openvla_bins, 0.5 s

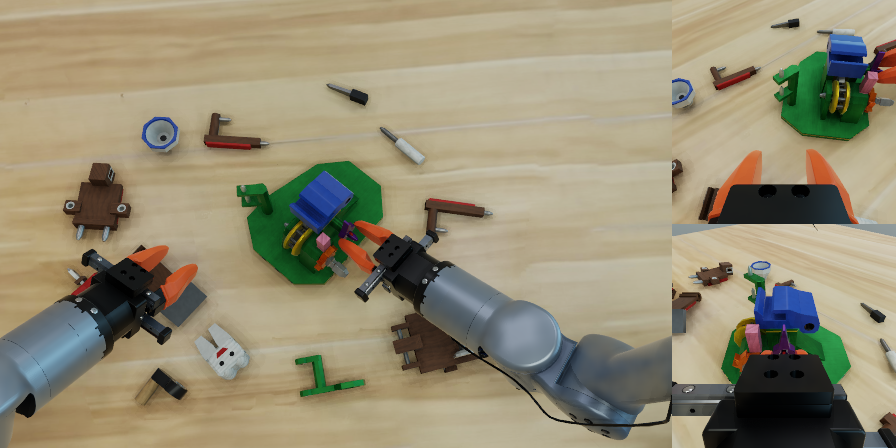R 22 15 712, -66 -42 62, 66 -72 22, 21. L -173 41 636, 42 -41 81, 84 52 -17, 31. Camera 756, 0 -30 -95

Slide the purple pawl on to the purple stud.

128 129 128 145 141 124 24 128 128 128 128 128 128 90
